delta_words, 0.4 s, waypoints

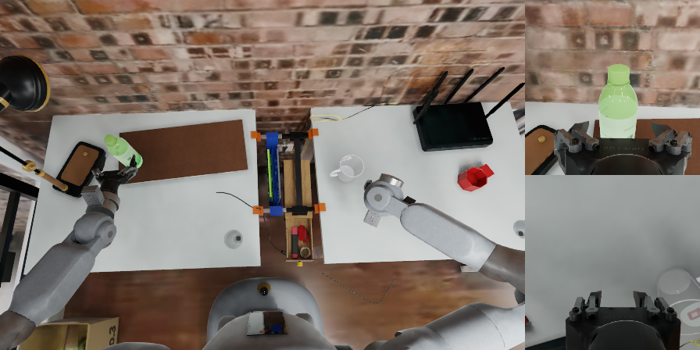R 396 1058 296, 28 89 34, -89 11 45, 50. L -477 1000 392, -8 43 90, 100 1 8, 95. Camera 1148, 0 95 31, 100 0 0

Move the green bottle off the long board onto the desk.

R right 0 open 1 L left 6 down 15 away 36 tipaway 0 open 1
